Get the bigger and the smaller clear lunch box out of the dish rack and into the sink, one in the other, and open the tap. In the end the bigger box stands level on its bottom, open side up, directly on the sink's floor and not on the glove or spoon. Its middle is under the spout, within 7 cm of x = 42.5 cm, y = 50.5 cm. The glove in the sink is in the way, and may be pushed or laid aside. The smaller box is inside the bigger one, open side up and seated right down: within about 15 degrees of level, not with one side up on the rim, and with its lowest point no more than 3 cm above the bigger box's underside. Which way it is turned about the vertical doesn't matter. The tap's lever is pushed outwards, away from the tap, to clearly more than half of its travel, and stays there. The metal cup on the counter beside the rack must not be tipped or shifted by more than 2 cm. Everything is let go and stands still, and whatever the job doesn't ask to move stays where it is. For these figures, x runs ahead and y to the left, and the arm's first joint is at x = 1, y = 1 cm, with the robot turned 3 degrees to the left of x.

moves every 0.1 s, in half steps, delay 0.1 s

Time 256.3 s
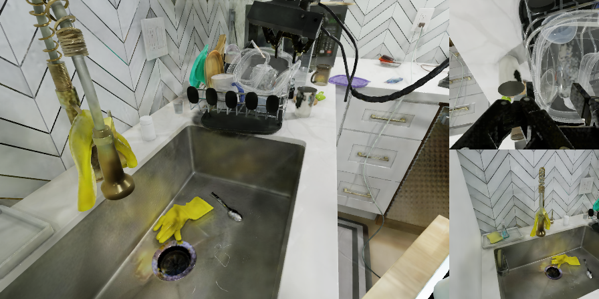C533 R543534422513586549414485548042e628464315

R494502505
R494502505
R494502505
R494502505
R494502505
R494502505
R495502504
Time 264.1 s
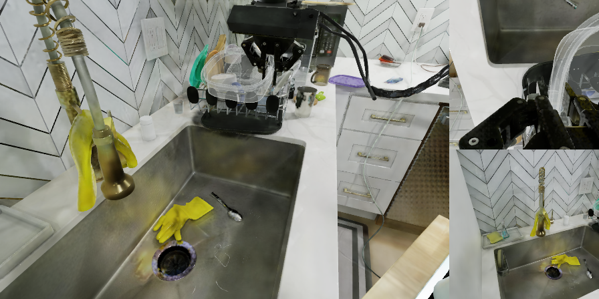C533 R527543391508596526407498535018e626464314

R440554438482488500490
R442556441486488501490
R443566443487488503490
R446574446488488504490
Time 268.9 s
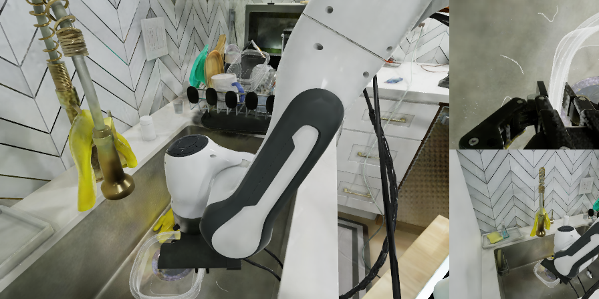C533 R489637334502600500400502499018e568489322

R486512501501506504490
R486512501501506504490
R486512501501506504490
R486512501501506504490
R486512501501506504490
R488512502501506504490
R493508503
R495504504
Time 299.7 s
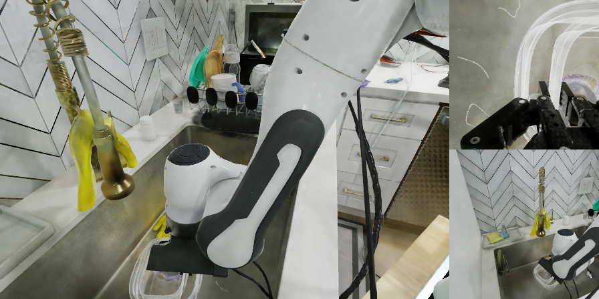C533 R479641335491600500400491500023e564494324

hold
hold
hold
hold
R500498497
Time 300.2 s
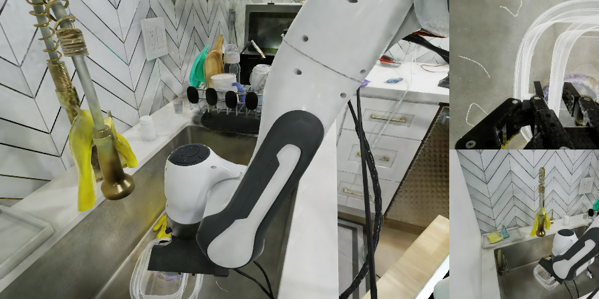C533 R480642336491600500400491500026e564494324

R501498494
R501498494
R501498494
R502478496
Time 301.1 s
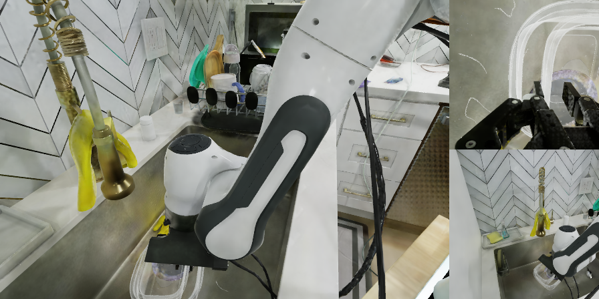C533 R478633336489599499401489500026e569489324

R548366528507478499500
R558366546511466501500
R565370561514456501500
R568376568515452503500
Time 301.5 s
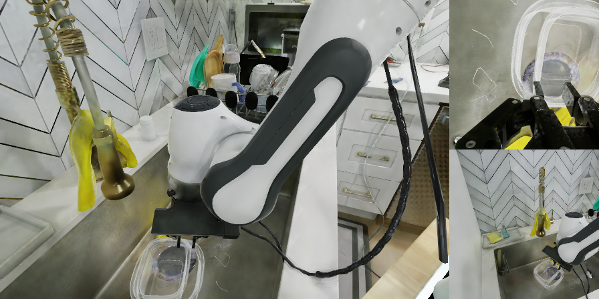C533 R482615342486599501402486486026e580479323

R561380569517448502500
R553384565518448503500
R536390561521448504500
R524396555522450505500
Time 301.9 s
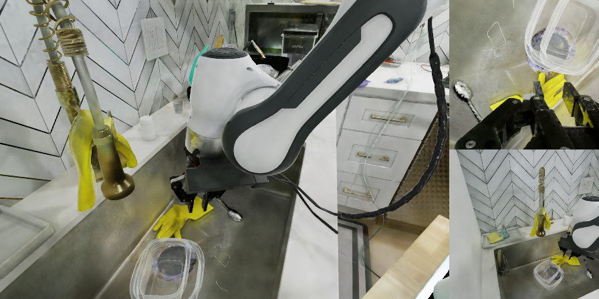C533 R487599353481598506410484460026e593472322

R507402553525452505500
R494408553526452507500
R483412555529452507500
R473414558530452509500
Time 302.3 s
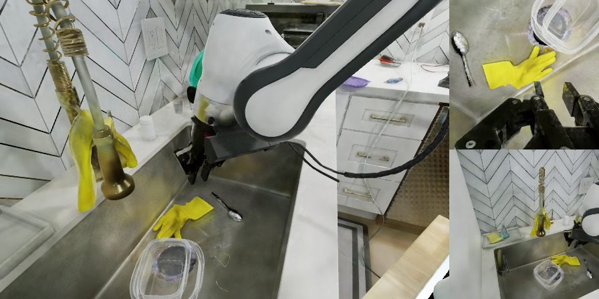C533 R486585361473596511423486438026e601468320

R460414561530454512500
R454414563531454513500
R448416566531454513500
R444418564531454513500
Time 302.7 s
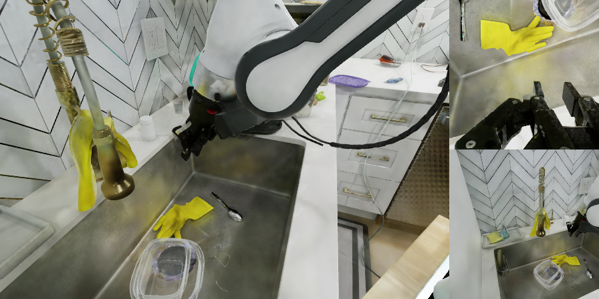C533 R480573369463591517441491419026e603468320

R433428557527456514500
R422438550521460514500
R426458539514468511500
R412472535511472514500
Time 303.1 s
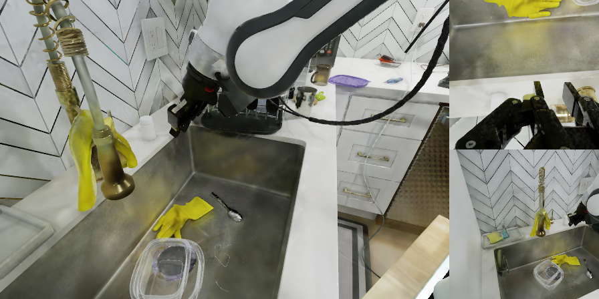C533 R473563376453586519460499408026e602468321

R402482531508474516500
R393486527507474515500
R412490522504480512500
R420490521503484510500
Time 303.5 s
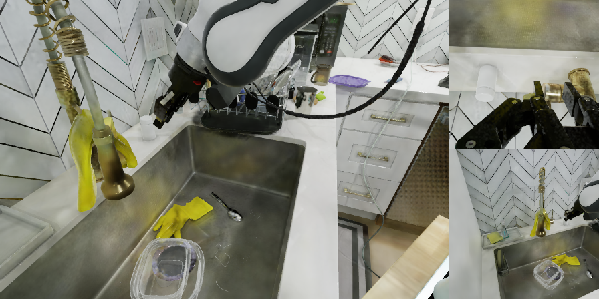C533 R462561379445582516472500404026e597471324

R425490519503486510500
R429488517503486510500
R435490515503488510500
R443492513502490509500
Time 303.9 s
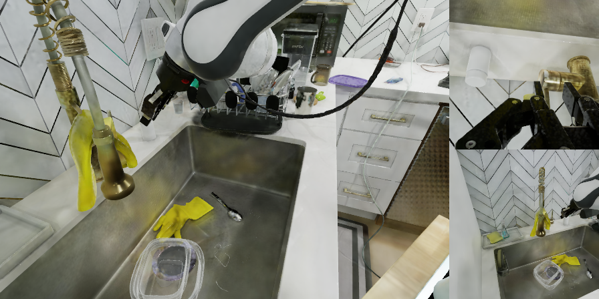C533 R455560381441580513478500402026e592473328

R449492510501492507500
R455492508501492507500
R458492508501494507500
R459492507502494506500
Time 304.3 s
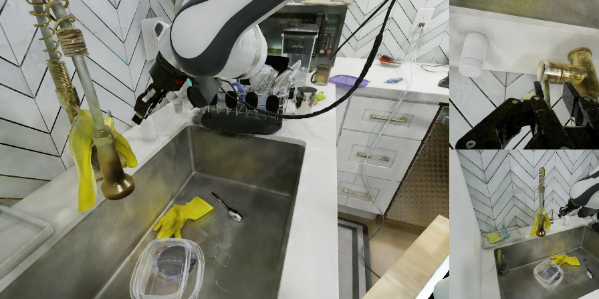C533 R450560382439578512482500402026e589475330

R459492507501494504500
R464492506501494504500
R470494504
R477494503
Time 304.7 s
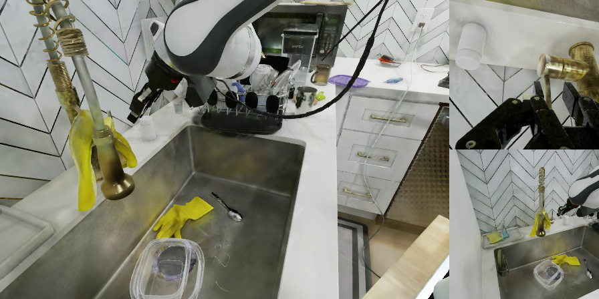C533 R448560383437577511484501401026e588476331

R481494502
R483494501
R483494501
R484496500
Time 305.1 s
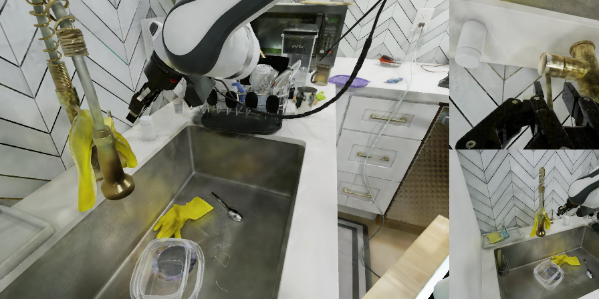C533 R447559383437577511484501401026e587477332

R484496500
R487498500
R489498499
R490498500
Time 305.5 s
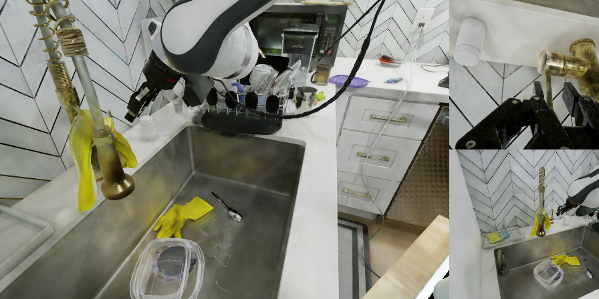C533 R446559383437577511484501401026e587477332

R490498500
R490496500
R490496500
R490498500
R490498500
R492498499
R492498499
R492498499
R470504504498500501534
R449510510498500501534
R432518514498500501531
R423526516500500500522
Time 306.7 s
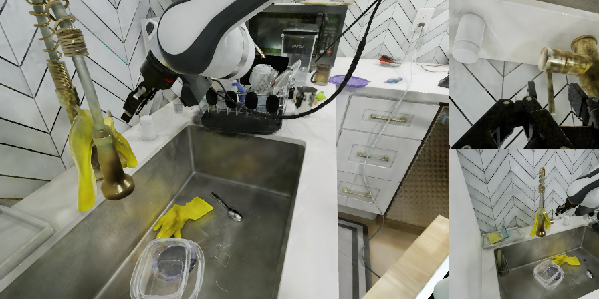C533 R443560384436576510484500401047e584479334

R423528519500500497512
R425528522
R448522532
R469516538
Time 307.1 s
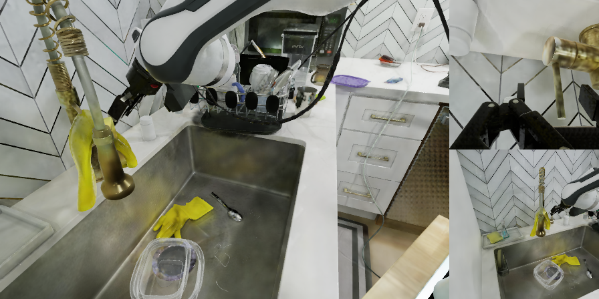C533 R434564387435575509486500401060e578485337

R488510543
R500506538
R505504535
R503500526
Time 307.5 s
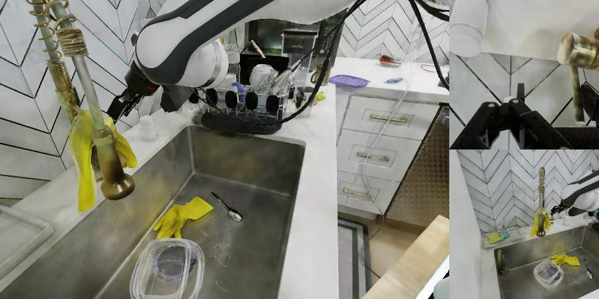C533 R433566391435576509484499401060e576488339

R502500524
R503500526
R504500527
R506500529
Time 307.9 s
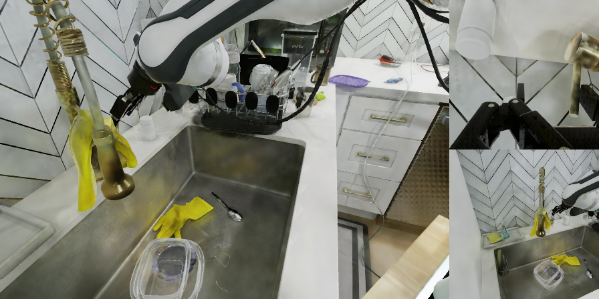C533 R434566394436576510484499401060e576488340

R504500527
R502500519
R500498513
R500498513
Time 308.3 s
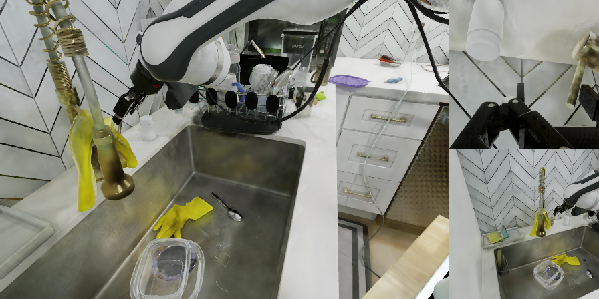C533 R434566395436576510484499401060e576489341

R500498513
R500500513
R500500513
R500500513
R500500513
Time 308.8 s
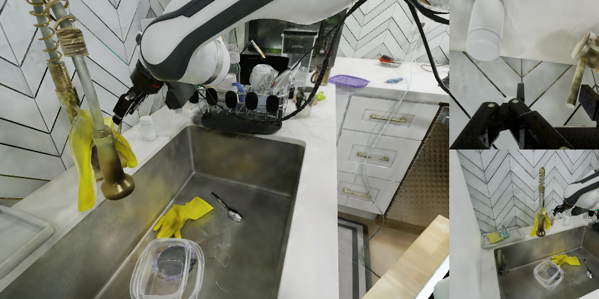C533 R434566395436576509484499401060e576489341

R500500513
R500500513
R500500513
R500500513
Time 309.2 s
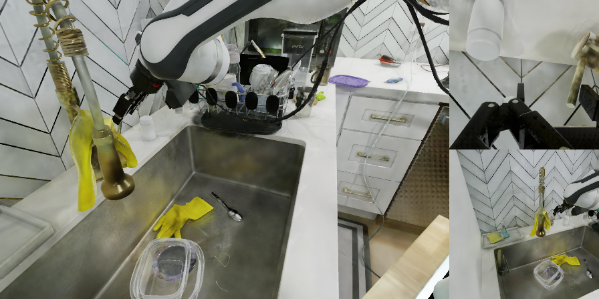C533 R434566395437577509485499401060e576489341

R500500513
R500500513
R523482500503502500524
R544464485503502500524
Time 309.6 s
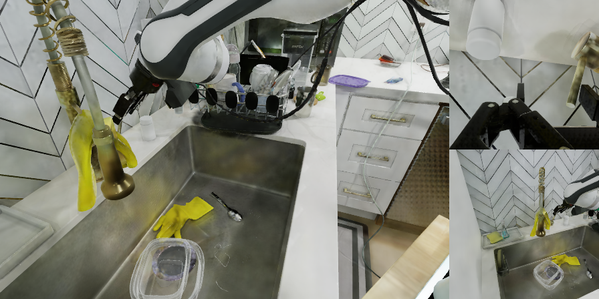C533 R434566396437577509485499401063e577488341

R572440475503502500522
R594420454500500500512
R613408439
R628406432
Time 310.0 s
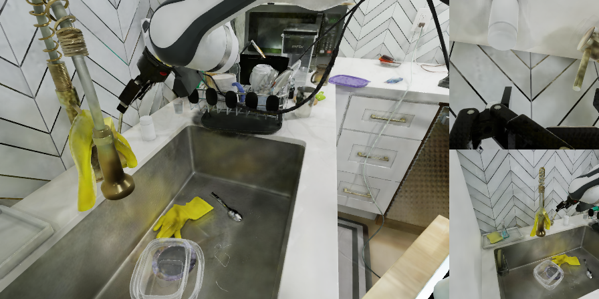C533 R441556398435575511484501401084e583483339

R606438437
R580472443496498495500
R552500450496500495500
R533516455
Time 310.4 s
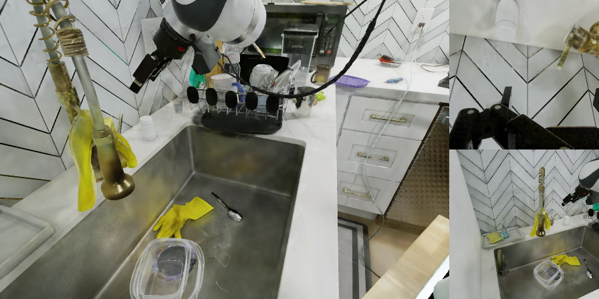C533 R451546395435575512484502401084e592475333

R523518461
R519512466
R518506468
R516504469
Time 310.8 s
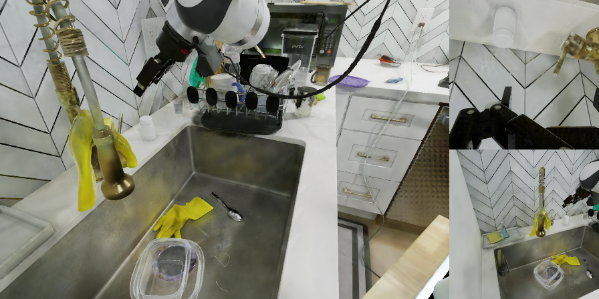C533 R452547394436576511485502401084e593474332

R516504469
R516504469
R516504469
R516504469
R514502470
R512500477
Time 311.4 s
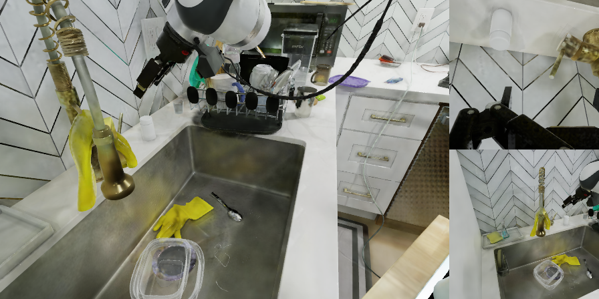C533 R453548392437577510484500401084e593474332

R508498488
R503498495
hold
hold
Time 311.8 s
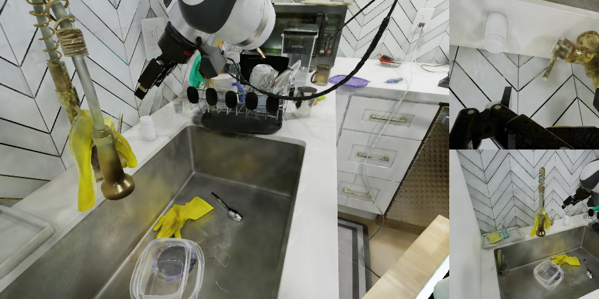C533 R454548390437577510485500401084e594473330

hold
hold
hold
hold
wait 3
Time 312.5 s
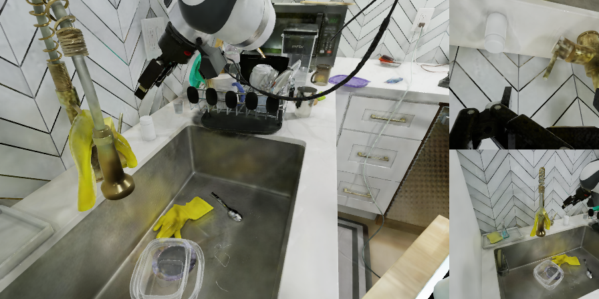C533 R454548390436577510484500401084e594473330

hold
hold
hold
hold
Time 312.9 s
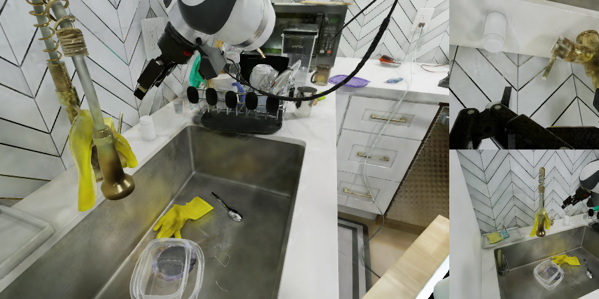C533 R454548390436576510484500401084e594473330

done
